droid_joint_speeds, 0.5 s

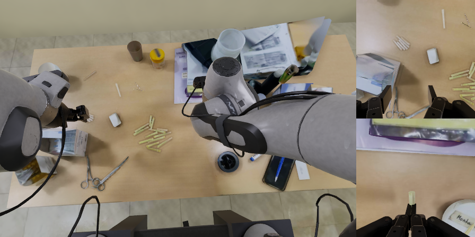R joints 4 16 13 -133 -6 145 18, 486 -149 64, -5 -1 -100, 5 -100 1, 3. L joints 5 -21 -5 -149 0 136 -14, 440 309 233, 14 3 -99, 22 -98 0, 60. Camera 235 -11 839, 31 -2 -95, -6 -100 0

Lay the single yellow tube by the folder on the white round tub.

[-0.09, -0.16, -0.12, -0.26, 0.09, 0.11, 0.18, 1.00, -0.01, 0.61, -0.05, 0.42, -0.01, -0.09, -0.22, 0.33]
